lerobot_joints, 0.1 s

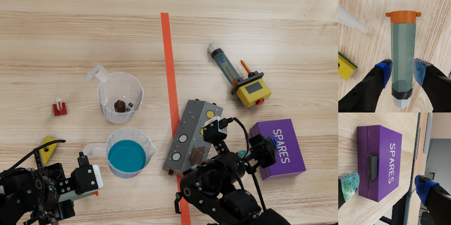R joints 3 -9 -34 57 -70 -37 -85, 244 -157 74, 45 -79 -41, 6 -43 90, 69. L joints -9 -70 60 89 -15 -27 8, 171 236 42, 16 -31 -94, -96 -25 -8, 27. Camera 1 202 865, 37 -20 -91, -8 -98 18
{"right_j1.pos": 2.7, "right_j2.pos": -9.0, "right_j3.pos": -33.6, "right_j4.pos": 56.7, "right_j5.pos": -69.5, "right_j6.pos": -37.2, "right_j7.pos": -85.3, "right_grip.pos": 75, "left_j1.pos": -8.9, "left_j2.pos": -69.9, "left_j3.pos": 59.6, "left_j4.pos": 88.6, "left_j5.pos": -15.2, "left_j6.pos": -26.9, "left_j7.pos": 8.3, "left_grip.pos": 29}

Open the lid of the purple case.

{"right_j1.pos": 2.6, "right_j2.pos": -9.0, "right_j3.pos": -33.6, "right_j4.pos": 56.7, "right_j5.pos": -69.5, "right_j6.pos": -37.2, "right_j7.pos": -85.3, "right_grip.pos": 77, "left_j1.pos": -10.0, "left_j2.pos": -66.0, "left_j3.pos": 58.0, "left_j4.pos": 89.5, "left_j5.pos": -24.9, "left_j6.pos": -26.9, "left_j7.pos": 22.0, "left_grip.pos": 0}
